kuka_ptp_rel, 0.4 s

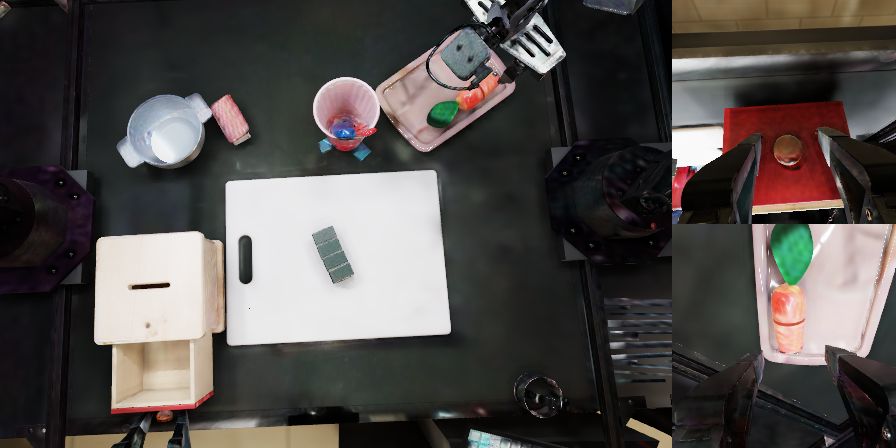R joints -44 -8 34 0 63 -81, 199 -266 109, -2 -2 -100, 80 60 -2, 47. L joints -62 37 -8 16 96 25, -295 236 55, 58 2 -81, -2 100 0, 41. Camera -134 -23 712, 17 0 -99, -5 -100 -1

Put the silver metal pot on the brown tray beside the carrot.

R: PTP_REL {A1 3.70, A2 -2.83, A3 2.72, A4 0.85, A5 0.67, A6 5.12}
R: GRIP(47.1)
L: PTP_REL {A1 -0.81, A2 0.61, A3 -5.15, A4 -0.31, A5 4.52, A6 0.49}
L: GRIP(42.0)
